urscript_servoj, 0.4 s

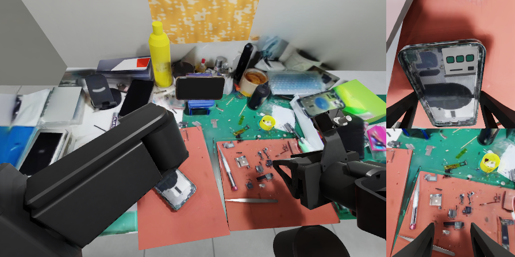R joints -37 47 59 -109 -55 -39 52, 465 -220 117, 59 15 -79, 24 -97 -1, 41. L joints 54 -2 -67 56 79 85 -70, 479 33 27, -16 -10 -98, 61 -80 -2, 71. Camera 364 -4 422, 52 -9 -85, -6 -100 7
servoj([-0.6457, 0.8183, 1.0295, -1.9028, -0.9607, -0.6791, 0.9102]) # right
rq_move(150) # right
servoj([0.9495, -0.0326, -1.1619, 0.9826, 1.3823, 1.4759, -1.2302]) # left
rq_move(73) # left

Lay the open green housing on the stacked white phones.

rq_move(148) # right
servoj([1.0938, -0.1519, -1.2943, 1.1551, 1.3610, 1.4885, -1.4372]) # left
rq_move(92) # left
